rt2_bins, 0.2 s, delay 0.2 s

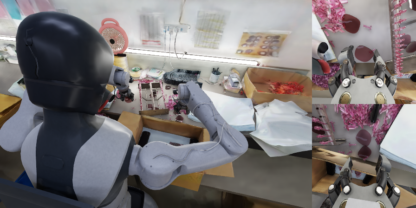R 469 -303 220, 26 8 -96, 30 -95 1, 73. L 513 78 214, 28 1 -96, 0 -100 -1, 55. Camera -181 -279 935, 68 15 -71, 22 -98 0

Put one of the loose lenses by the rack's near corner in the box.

0 128 127 127 128 129 128 99 128 128 128 128 128 128 225
